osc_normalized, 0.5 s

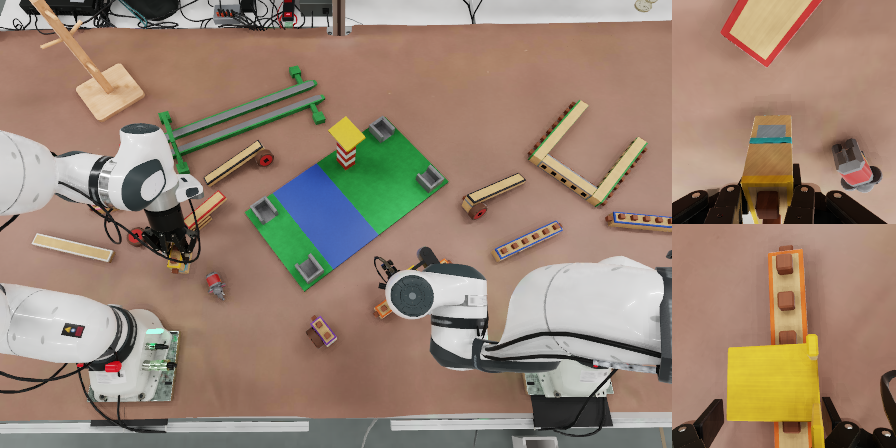R 120 -142 29, 21 -12 -97, -83 -54 -11, 85. L 191 417 69, -50 3 -87, -7 -100 0, 32. Camera -87 15 1036, 35 1 -94, -1 -100 -1

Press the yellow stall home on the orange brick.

[-0.002, -0.003, -0.002, 0.000, 0.000, 0.000, -0.96, 0.000, 0.000, 0.000, 0.000, 0.000, 0.000, 0.99]
